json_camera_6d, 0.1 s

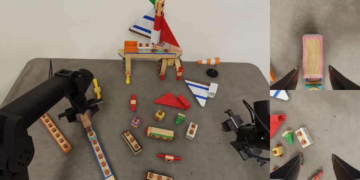R 307 152 587, -6 22 97, 46 87 -16, 44. L -205 117 737, -3 62 78, 88 -35 31, 45. Camera 716, 1 -65 -76
{"right": {"position": [0.307, 0.152, 0.587], "rotation": [0.884, -0.442, 0.156, 0.464, 0.870, -0.165], "gripper": 0.044}, "left": {"position": [-0.205, 0.117, 0.737], "rotation": [-0.468, -0.701, 0.538, 0.883, -0.353, 0.308], "gripper": 0.045}}

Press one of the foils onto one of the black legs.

{"right": {"position": [0.274, 0.162, 0.595], "rotation": [0.933, -0.298, 0.201, 0.338, 0.918, -0.207], "gripper": 0.045}, "left": {"position": [-0.200, 0.101, 0.721], "rotation": [-0.449, -0.716, 0.535, 0.893, -0.333, 0.304], "gripper": 0.045}}
